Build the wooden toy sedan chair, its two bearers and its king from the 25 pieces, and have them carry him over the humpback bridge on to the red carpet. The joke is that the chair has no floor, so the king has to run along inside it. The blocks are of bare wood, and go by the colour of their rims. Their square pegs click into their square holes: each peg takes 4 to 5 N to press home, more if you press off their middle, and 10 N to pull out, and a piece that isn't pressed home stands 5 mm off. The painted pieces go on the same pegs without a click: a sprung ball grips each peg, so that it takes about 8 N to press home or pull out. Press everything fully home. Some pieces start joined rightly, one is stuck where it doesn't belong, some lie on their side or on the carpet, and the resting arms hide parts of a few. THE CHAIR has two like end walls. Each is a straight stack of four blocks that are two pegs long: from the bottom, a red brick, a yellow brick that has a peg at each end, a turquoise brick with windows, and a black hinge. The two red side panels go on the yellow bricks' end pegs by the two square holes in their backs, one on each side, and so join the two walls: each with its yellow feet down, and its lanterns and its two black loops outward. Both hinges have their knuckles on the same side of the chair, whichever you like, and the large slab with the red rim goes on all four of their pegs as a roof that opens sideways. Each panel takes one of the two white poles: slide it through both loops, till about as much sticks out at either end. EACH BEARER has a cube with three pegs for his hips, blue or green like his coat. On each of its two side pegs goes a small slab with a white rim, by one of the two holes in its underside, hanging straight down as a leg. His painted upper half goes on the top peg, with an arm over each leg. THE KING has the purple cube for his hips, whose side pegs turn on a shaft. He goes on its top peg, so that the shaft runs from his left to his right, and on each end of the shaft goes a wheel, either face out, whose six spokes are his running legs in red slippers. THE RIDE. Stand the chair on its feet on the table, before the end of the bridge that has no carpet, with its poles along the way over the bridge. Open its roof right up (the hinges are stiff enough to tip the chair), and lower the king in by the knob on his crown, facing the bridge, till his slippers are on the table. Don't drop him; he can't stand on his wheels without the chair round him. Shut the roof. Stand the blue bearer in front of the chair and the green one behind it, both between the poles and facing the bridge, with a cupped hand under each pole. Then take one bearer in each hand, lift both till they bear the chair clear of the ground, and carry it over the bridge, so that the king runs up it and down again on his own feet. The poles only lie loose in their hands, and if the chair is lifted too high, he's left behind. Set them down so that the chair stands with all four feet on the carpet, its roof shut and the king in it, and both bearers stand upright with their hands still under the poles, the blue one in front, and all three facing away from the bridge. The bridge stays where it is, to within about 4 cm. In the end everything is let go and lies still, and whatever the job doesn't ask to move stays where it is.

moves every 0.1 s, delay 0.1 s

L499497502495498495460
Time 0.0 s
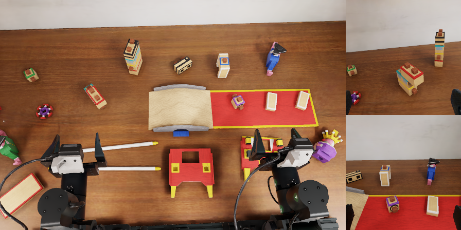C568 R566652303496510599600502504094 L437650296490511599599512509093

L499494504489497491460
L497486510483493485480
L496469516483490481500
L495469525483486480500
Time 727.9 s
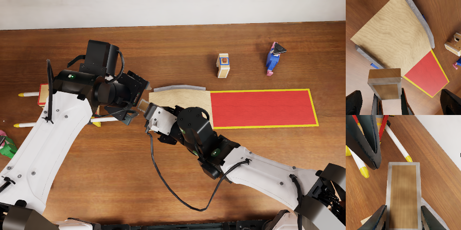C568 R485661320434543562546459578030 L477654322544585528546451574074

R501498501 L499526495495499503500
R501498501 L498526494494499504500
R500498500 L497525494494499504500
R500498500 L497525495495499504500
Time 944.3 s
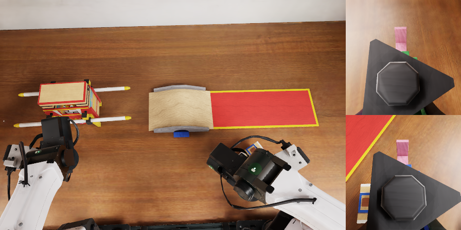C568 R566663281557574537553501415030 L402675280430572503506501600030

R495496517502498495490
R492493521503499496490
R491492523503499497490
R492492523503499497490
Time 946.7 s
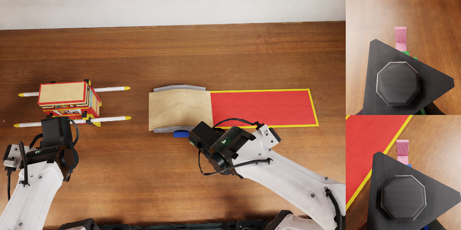C568 R556671294557574537553501415030 L402675280430572503506501600030

R510498497501500495490
R509498498501500495490
R509498498502500495490
R509498498502499495490
R509498498502500495490
R509498497501500495490
R509498497501499495490
R509498498502500495490
R513497497502499493490
R516497495502499490490
R516497495502499491490
R513496497502499492490
R507497498502500496490
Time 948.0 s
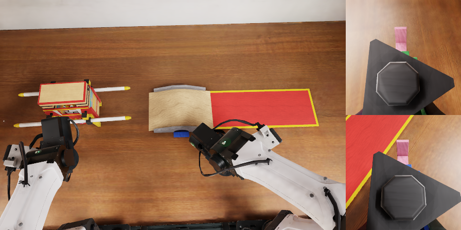C568 R558671294558572537553500415030 L402675280430572503506501600030

R503498499501500499490
R503498499
R503498499
R504497499
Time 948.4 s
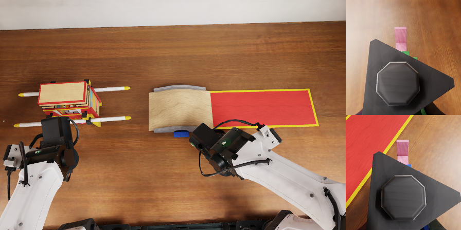C568 R558671294558572537553500415030 L402675280430572503506501600030

R504497499
R504497499
R504497499
R504497499
R504497499
R504497500
R504497500
R504497500
R504497500
R504497500
R503498500
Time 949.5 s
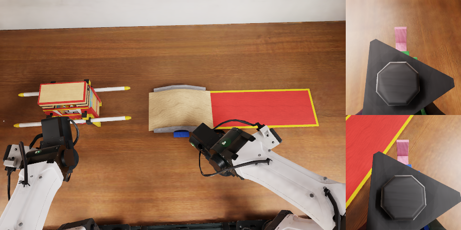C568 R558671294559572537553500415030 L402675280430572503506501600030

R503498499
R503499498
R502500498
R502500498
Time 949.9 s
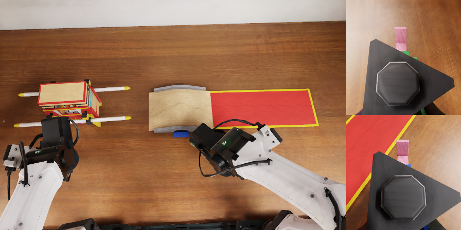C568 R558671294559571538554501416030 L402675280430572503506501600030

R502500498
R502500498
R502500498
R502500498
R502500498
R502500498
R502501498
R501500499
hold
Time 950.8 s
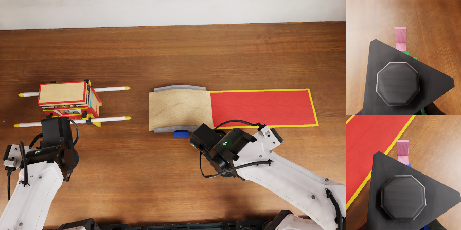C568 R558671294559571538554500416030 L402675280430572503506501600030

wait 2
R500502500
R500504500
R500506500
R499507501
R499508501
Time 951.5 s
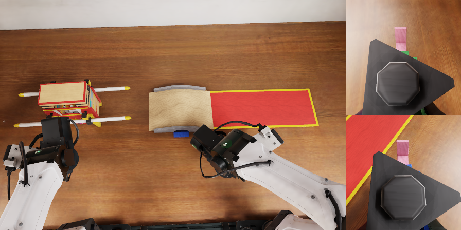C568 R559671293560571537554499416030 L402675280430572503506501600030

R499508501
R499509501
R499509501
R499508501
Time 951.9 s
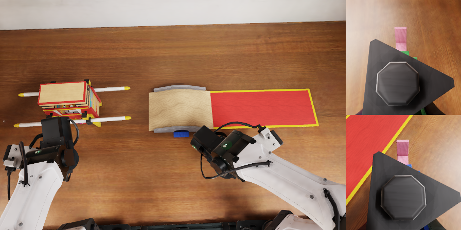C568 R559673293559571538554501416030 L402675280430572503506501600030

R499507501
R499506501
R499506501
R499506501
R499506501
R499506501
R499506501
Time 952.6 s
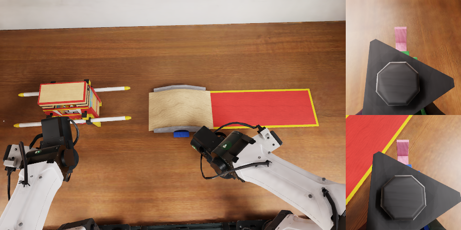C568 R559673294559571538554501416030 L402675280430572503506501600030

R500504500
R500502500
hold
hold
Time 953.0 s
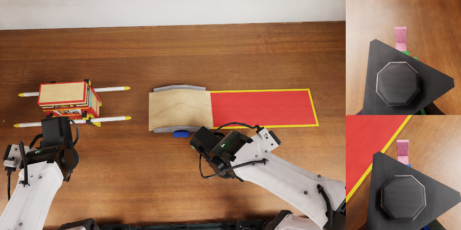C568 R559674294560571538554500416030 L402675280430572503506501600030

R498506498499501501490
R497510495497501502490
R497513492495501503490
R495516490493502505490
R493521485490502507490
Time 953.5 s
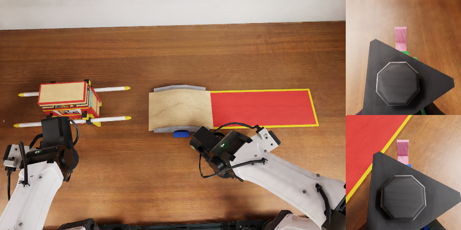C568 R559675294560571538554500416030 L402675280430572503506501600030

R491527481488503509490
R490530477485504511490
R488531473483504512490
R488531474483504512490
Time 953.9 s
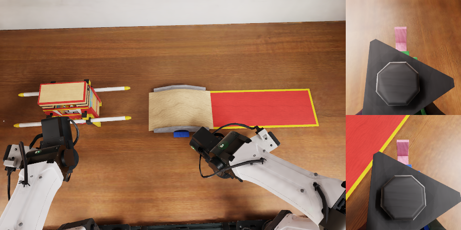C568 R559676294560571537553500415030 L402675280430572503506501600030

R488531474483504512490
R492521482488503508490
R496512490493501504490
R497507494496501503490
R499502497498500501490
R498503497
R498503497
R498503497
R498503497
R498504497
R498504497
R498503496
R498503496
R498504497
R497504497
R498503497
R498503496
R498504497
R497501497
R498499497
R497499497
R497499497
R497499497
R497499497
R497499497
R496499499
R496500499
R496500500
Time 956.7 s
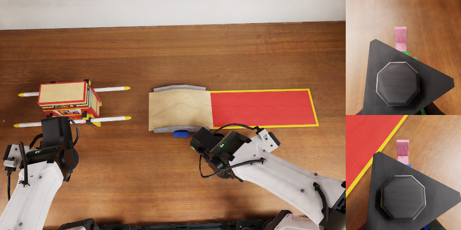C568 R559676293560571536553499415030 L402675280430572503506501600030

R496500500
R496500500
R496500500
R496500500
R496499500
R490484504499498503490 L499485505
R485469509499496503490 L498469510500501499490
R466458526501487504490 L495446521500504496490
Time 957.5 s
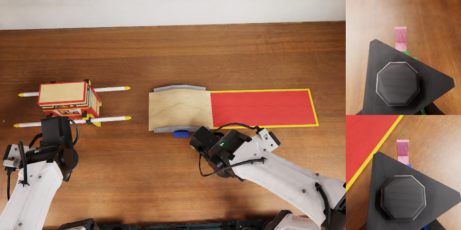C568 R558674292559574533552496415030 L403674279432573501506504600030

R451454540502479504490 L490426532501507496490
R438461546501471502490 L484423539500514492490
R434473546498467499490 L483432539497521488490
R431485544498464496490 L482451540495530485490
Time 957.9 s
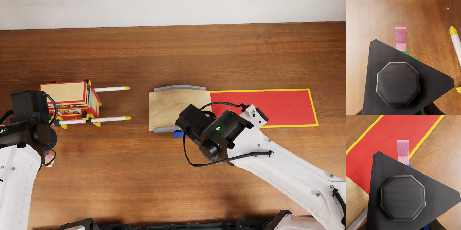C568 R542660304544578544567504426030 L402654287441581504514505599030

R427488544499463495490 L482464543496536484490
R425490541502462493490 L479476545499541487490
R423492539504462493490 L476482545502543489490
R422493536505462492490 L471484546506545493490
